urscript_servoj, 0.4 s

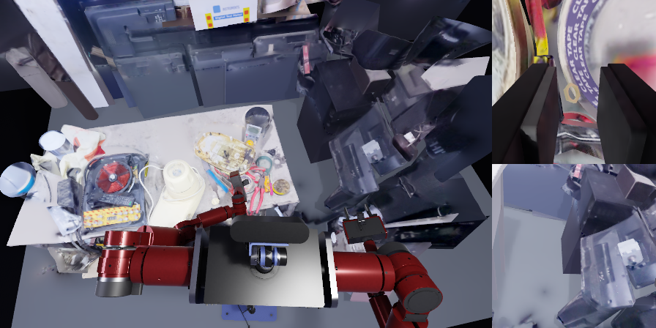R joints 51 -91 78 117 -50 -14 -153, 286 -433 261, 93 2 -36, 13 -95 29, 78. L joints -101 -117 146 -43 47 59 -10, 494 93 59, 64 3 -77, -72 -32 -61, 17. Camera -85 47 1392, 46 1 -89, 3 -100 1
servoj([0.8905, -1.5828, 1.3571, 2.0428, -0.8780, -0.2413, -2.6781]) # right
rq_move(1) # right
servoj([-1.7655, -2.0429, 2.5547, -0.7443, 0.8242, 1.0361, -0.1671]) # left
rq_move(199) # left

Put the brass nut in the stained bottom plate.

rq_move(3) # right
servoj([-1.7814, -2.0484, 2.5486, -0.7071, 0.8267, 1.0148, -0.1854]) # left
rq_move(200) # left
